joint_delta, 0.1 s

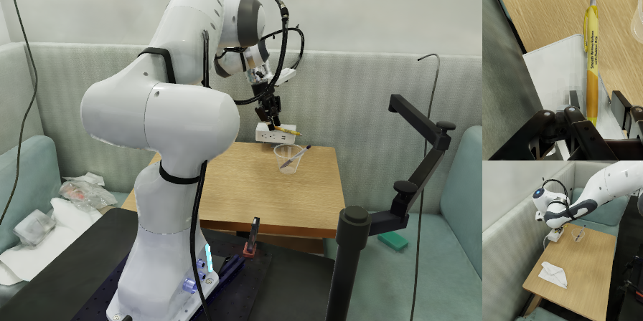R joints 5 58 -1 -67 -22 117 -61, 729 -24 100, -9 -36 -93, -97 25 0, 38. Camera -501 -299 679, 82 27 -50, 31 -95 0

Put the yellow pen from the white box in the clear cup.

R502500498499498499502496
